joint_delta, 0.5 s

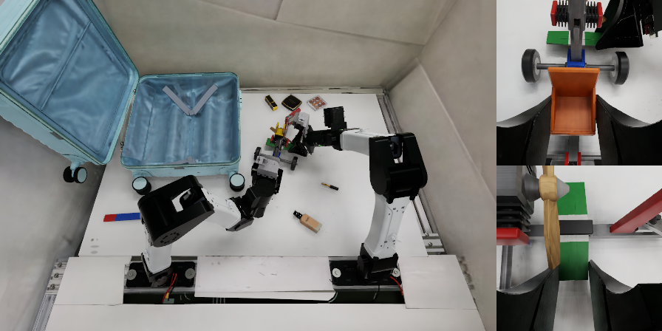R joints 9 119 72 -3 -50 -44, 446 -124 33, 29 82 -50, 94 -33 1, 32. L joints -61 110 43 54 -41 -10, 318 -32 77, 93 -31 -18, -32 -95 1, 44. Camera -115 39 850, 51 0 -86, -1 -100 -1

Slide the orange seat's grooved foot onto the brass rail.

R505492493493504505490 L500500500500500502456
